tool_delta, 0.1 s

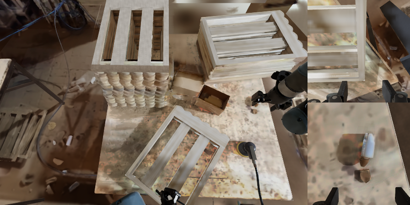R 509 764 320, 0 100 0, 94 0 -34, 82. L -13 673 -66, -40 87 30, -60 0 -80, 53. Camera 832, -2 91 41, 100 2 0

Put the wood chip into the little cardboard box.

R501501504500500500471 L500500500500500500499
